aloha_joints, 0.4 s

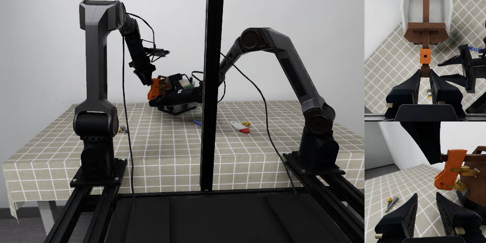R joints 49 127 -70 -7 -36 5, 361 160 95, 56 78 -30, 81 -58 -1, 40. L joints -6 105 -89 -15 64 45, 411 194 165, 22 -22 -95, -73 -68 -1, 19. Camera -560 126 375, 92 -8 -37, -8 -100 0
[-0.110, 1.833, -1.547, -0.265, 1.111, 0.783, 0.19, 0.859, 2.224, -1.218, -0.116, -0.620, 0.082, 0.40]

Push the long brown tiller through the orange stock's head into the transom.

[-0.124, 1.854, -1.586, -0.257, 1.123, 0.768, 0.16, 0.859, 2.224, -1.218, -0.116, -0.620, 0.082, 0.41]
